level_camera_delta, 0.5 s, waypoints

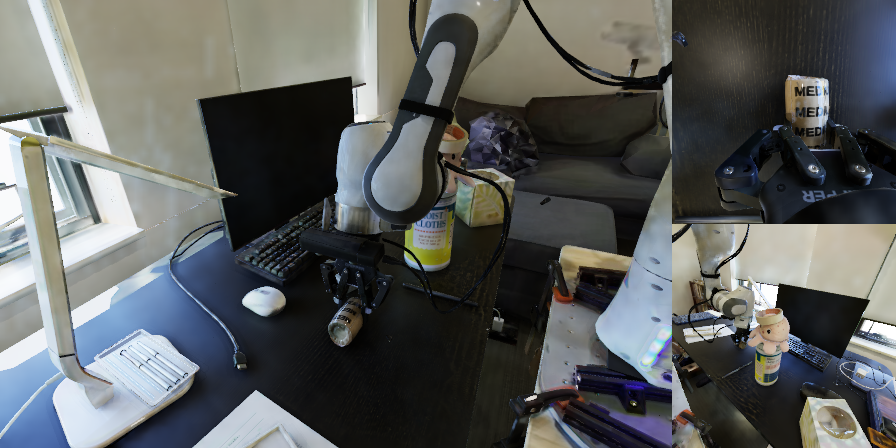R 10 455 537, -10 98 -17, -87 0 49, 43. Camera 483, -2 44 90, 100 5 0

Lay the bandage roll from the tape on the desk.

R500500500500500500540
